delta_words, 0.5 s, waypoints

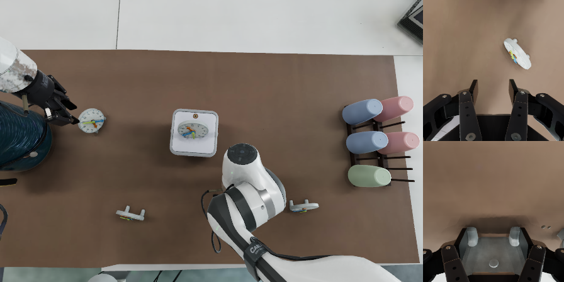R 89 753 -139, 4 86 -51, 100 -1 6, 68. L -392 572 157, 6 98 -21, -36 22 91, 48. Camera 765, 1 99 14, 100 -1 0

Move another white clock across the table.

R right 2 up 1 tipaway 0 close 21 L left 56 down 48 away 45 tipnear 9 ccw 38 tipleft 1 close 1
